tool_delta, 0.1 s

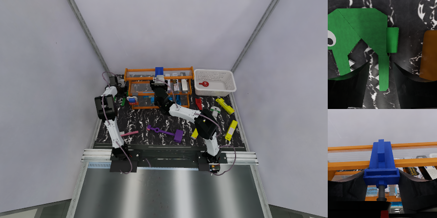R -38 673 599, 0 -10 100, 100 1 1, 58. L -373 951 664, 3 86 51, 100 0 -7, 52. Camera 975, -1 87 49, 100 1 0

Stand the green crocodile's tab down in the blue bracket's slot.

R494500499500498498460 L498503507500499498499
